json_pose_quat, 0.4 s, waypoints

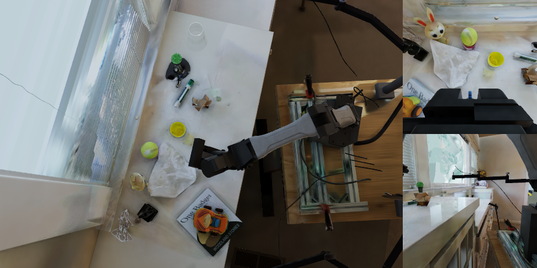R 462 276 74, 60 2 -80, 1 -100 -1, 6. Camera 449 404 1380, 4 -17 -99, -97 -22 -1
{"arm": {"position": [0.462, 0.276, 0.074], "rotation": [0.008, -0.948, -0.001, -0.317], "gripper": 0.006}}

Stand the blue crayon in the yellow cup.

{"arm": {"position": [0.535, 0.233, 0.115], "rotation": [-0.023, -0.880, 0.028, -0.474], "gripper": 0.000}}
